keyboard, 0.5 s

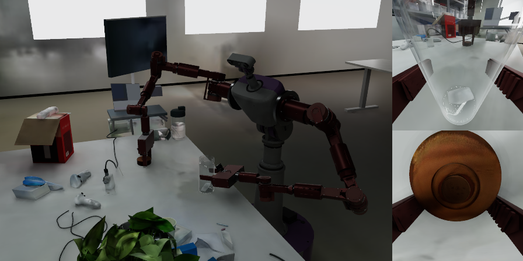R -274 871 1889, 0 100 1, 17 -1 99, 78. L 52 799 1581, -83 18 53, 53 0 85, 76. Base. Camera 888, 0 34 94, 100 0 0

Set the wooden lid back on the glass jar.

R> d33 r81 s31 q6 x4 L> x16
